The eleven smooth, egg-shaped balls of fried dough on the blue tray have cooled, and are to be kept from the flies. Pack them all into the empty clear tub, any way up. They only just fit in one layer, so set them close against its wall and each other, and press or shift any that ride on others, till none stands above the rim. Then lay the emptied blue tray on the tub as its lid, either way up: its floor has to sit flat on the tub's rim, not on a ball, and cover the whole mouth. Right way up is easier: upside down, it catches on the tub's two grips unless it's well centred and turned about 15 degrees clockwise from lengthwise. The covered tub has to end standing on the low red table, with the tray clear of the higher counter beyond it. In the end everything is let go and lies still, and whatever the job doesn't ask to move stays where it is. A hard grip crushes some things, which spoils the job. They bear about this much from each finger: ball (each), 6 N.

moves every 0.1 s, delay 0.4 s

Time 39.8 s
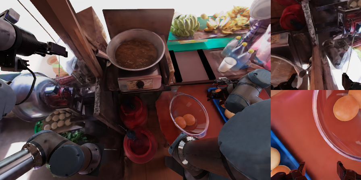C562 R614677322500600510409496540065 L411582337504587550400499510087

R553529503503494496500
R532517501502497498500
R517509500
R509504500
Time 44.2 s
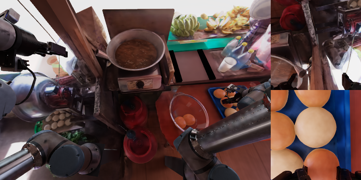C562 R646697327498599516401500488051 L411582337504587550400499510087

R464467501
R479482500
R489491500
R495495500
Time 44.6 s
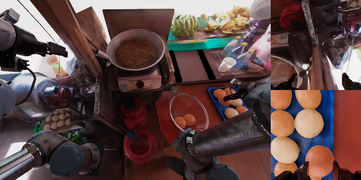C562 R638681328496598517402500480051 L411582337504587550400499510087

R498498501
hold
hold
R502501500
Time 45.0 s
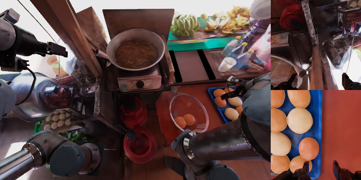C562 R631675328496598517402499479051 L411582337504587550400499510087

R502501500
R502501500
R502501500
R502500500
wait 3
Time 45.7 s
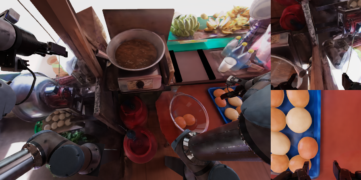C562 R630675328496598517402499479051 L411582337504587550400499510087

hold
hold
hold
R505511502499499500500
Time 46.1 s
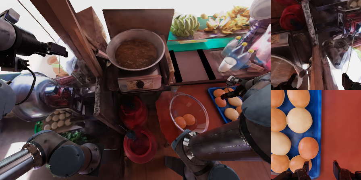C562 R630675328496598517402500479051 L411582337504587550400499510087

R518536505499498500500
R529561507499497500500
R531568507500497499500
R524556505
R515538503
R508522501
R504511500
R502506500
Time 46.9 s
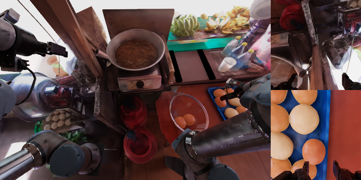C562 R636686330496598517403500477051 L411582337504587550400499510087

R500503500
R499501500
R499499500
R499498499
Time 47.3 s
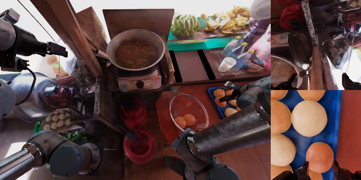C562 R639693330496598517403500476051 L411582337504587550400499510087

R499498500
R499498500
hold
hold
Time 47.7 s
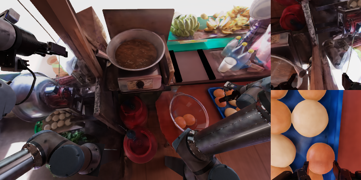C562 R639693330496598517403500476051 L411582337504587550400499510087

hold
hold
hold
hold
R500505500500501500509
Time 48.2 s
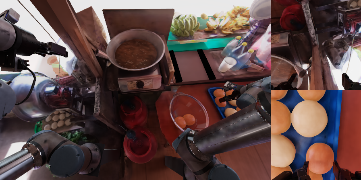C562 R639693330496598517403500476051 L411582337504587550400499510087

R500510500500502500509
R500510500500502500509
R500513500500501501509
R499515500
R499516500
R499516500
R499514499
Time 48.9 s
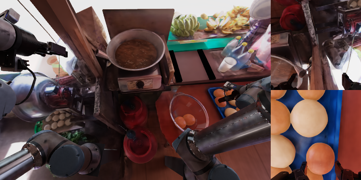C562 R639694330496598517403500477059 L411582337504587550400499510087

R499512499
R500511499
R500508499500500500492
R500506499500500500492
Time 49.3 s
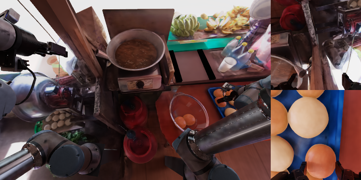C562 R639698331496598517403500477060 L411582337504587550400499510087

R500504499500500500492
R500503499
R500502499
R500502499
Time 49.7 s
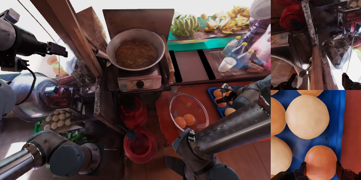C562 R639700331496598517403500477060 L411582337504587550400499510087

hold
hold
hold
hold
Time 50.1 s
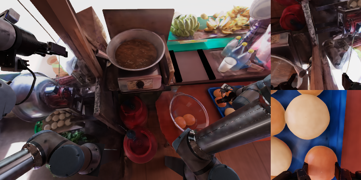C562 R639701331496598517403500477051 L411582337504587550400499510087

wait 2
R502499500
R504499500
R506499500
R507499500
R507499500
R507500500
R506500500
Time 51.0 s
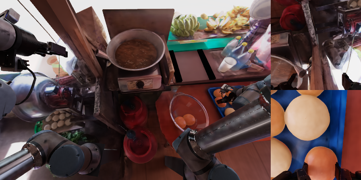C562 R639701330496598517403500477051 L411582337504587550400499510087

R506500500
R505500500
R505499500
R505499500
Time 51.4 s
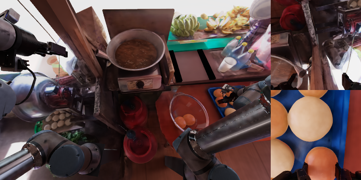C562 R641701330496598517403500477051 L411582337504587550400499510087

R505499500
R505500501
R505500501
R505500501
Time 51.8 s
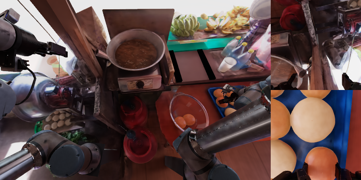C562 R642701330496598517403500477051 L411582337504587550400499510087

R505499501
R505499500
R505499500
R504500500
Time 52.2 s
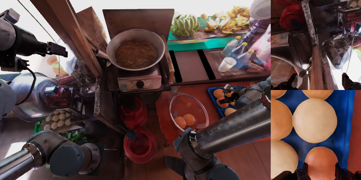C562 R643701330496598517403500477051 L411582337504587550400499510087

R503500501
R502500501
R501500501500500500506
R501499501500500500506
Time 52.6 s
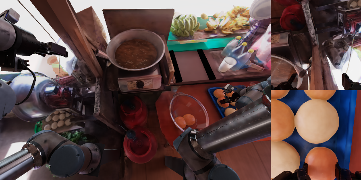C562 R644701330496598517403500477051 L411582337504587550400499510087

R501499501500500500506
R501499500500500500506
hold
hold
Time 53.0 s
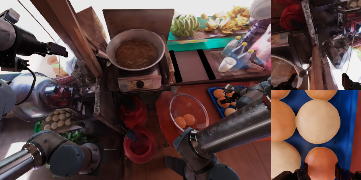C562 R644701330496598517403500477051 L411582337504587550400499510087

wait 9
R499507500500502500500
R499513500500504500500
R499514500500504500500
R499512500500503500493
R499508500500502500493
R499505500500501500493
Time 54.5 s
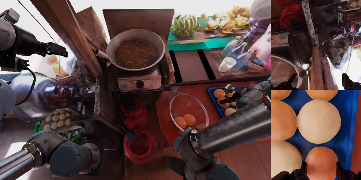C562 R645701330496598517403500477057 L411582337504587550400499510087

R499503500
R499502500
hold
hold
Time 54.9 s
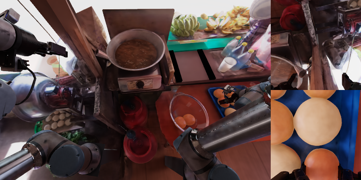C562 R645703330497598517402500480054 L411582337504587550400499510087

hold
hold
hold
hold
